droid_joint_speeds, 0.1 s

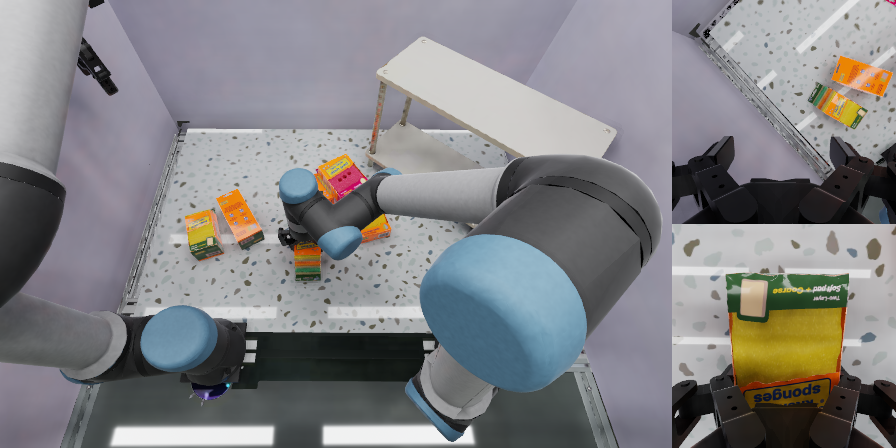R joints -140 -77 126 -138 -90 39, 261 87 50, 0 0 -100, 2 -100 0, 64. L joints -173 -91 81 -81 -91 48, 463 491 417, 1 -1 -100, -66 -75 0, 85. Camera -104 15 852, 48 0 -88, 0 -100 0

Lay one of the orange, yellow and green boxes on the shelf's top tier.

[0.00, -0.12, -0.07, 0.19, 0.00, 0.00, 0.25, 0.00, 0.00, 0.00, 0.00, 0.00, 0.00, 0.00]
